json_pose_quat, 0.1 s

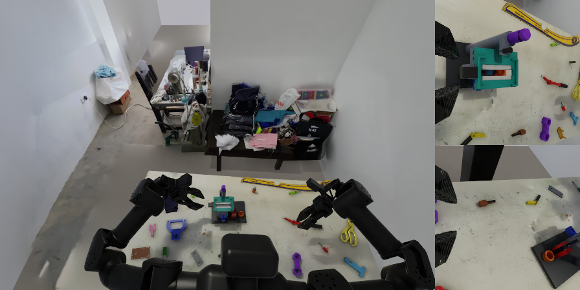R 313 -289 178, -33 55 -76, 85 -18 -50, 39. L 386 168 184, 6 -70 -71, -100 -9 1, 37. Camera -62 75 1182, 63 3 -77, 7 -100 1
{"right": {"position": [0.313, -0.289, 0.178], "rotation": [0.342, -0.769, -0.539, -0.024], "gripper": 0.039}, "left": {"position": [0.386, 0.168, 0.184], "rotation": [0.259, 0.684, -0.622, 0.281], "gripper": 0.037}}

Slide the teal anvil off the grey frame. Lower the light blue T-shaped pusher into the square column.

{"right": {"position": [0.287, -0.351, 0.163], "rotation": [0.317, -0.790, -0.522, -0.045], "gripper": 0.038}, "left": {"position": [0.386, 0.168, 0.185], "gripper": 0.036}}
